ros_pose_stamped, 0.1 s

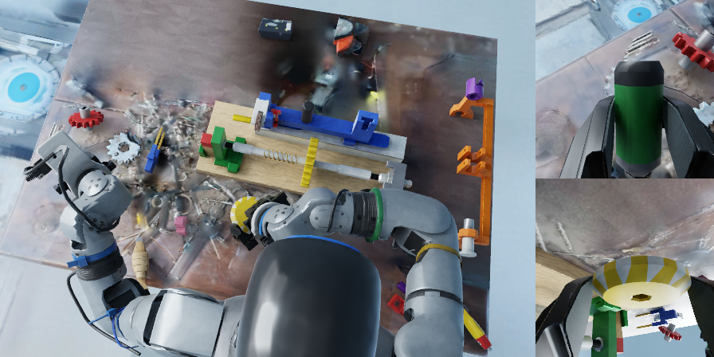R 191 106 46, 26 41 -88, -78 62 6, 64. L 218 415 76, 42 68 -60, 84 -54 -3, 31. Camera -1 41 859, 31 6 -95, 19 -98 0
right_pose: {position: {x: 0.1912, y: 0.1056, z: 0.0459}, orientation: {x: -0.413, y: 0.876, z: 0.132, w: 0.210}}
right_gripper: {position: 0.0639}
left_pose: {position: {x: 0.2176, y: 0.4148, z: 0.0757}, orientation: {x: -0.790, y: -0.422, z: -0.386, w: 0.224}}
left_gripper: {position: 0.0306}

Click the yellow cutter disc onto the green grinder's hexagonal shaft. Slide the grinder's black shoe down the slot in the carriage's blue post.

right_pose: {position: {x: 0.1943, y: 0.0996, z: 0.0674}, orientation: {x: -0.348, y: 0.907, z: 0.182, w: 0.151}}
right_gripper: {position: 0.0501}
left_pose: {position: {x: 0.2376, y: 0.3869, z: 0.0942}, orientation: {x: -0.752, y: -0.407, z: -0.474, w: 0.209}}
left_gripper: {position: 0.0157}
